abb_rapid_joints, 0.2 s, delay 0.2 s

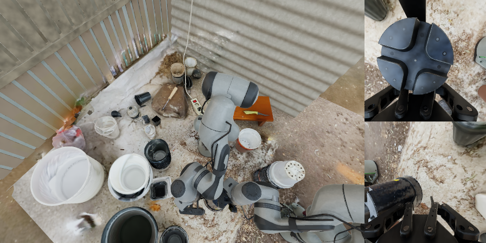R joints 30 -17 -6 -158 24 131 -38, 289 -142 154, -23 26 -94, 65 -68 -35, 44. L joints -22 -17 -45 -153 -17 140 -8, 179 -29 160, 3 -1 -100, -71 -70 -1, 47. Camera 416 -161 1224, -31 -34 -89, -74 67 0
T_ROB_R: MoveAbsJ [29.6,-16.5,-6.4,-157.6,24.0,131.2,-38.5], vmax, fine, tool0;
T_ROB_R: g_MoveTo 44.2;
T_ROB_L: MoveAbsJ [-21.7,-17.5,-45.2,-152.9,-16.6,139.9,-8.0], vmax, fine, tool0;
T_ROB_L: g_MoveTo 46.6;

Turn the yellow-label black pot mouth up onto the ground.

T_ROB_R: MoveAbsJ [26.9,-26.1,-7.8,-155.8,23.3,119.6,-32.6], vmax, fine, tool0;
T_ROB_R: g_MoveTo 44.3;
T_ROB_L: MoveAbsJ [-25.3,-25.7,-39.0,-150.6,-19.4,133.8,1.4], vmax, fine, tool0;
T_ROB_L: g_MoveTo 46.3;
